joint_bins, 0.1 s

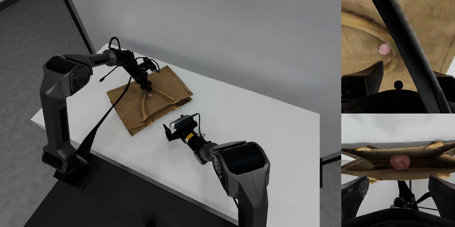R joints 34 132 -51 -21 -51 8, 345 59 97, 51 76 -41, -83 56 1, 87. L joints 0 126 -88 -15 43 45, 473 267 109, 27 -19 -94, 56 83 -1, 46. Camera 12 -77 779, 46 21 -86, 42 -91 0

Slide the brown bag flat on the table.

128 128 128 128 128 128 226 128 117 133 129 134 126 119
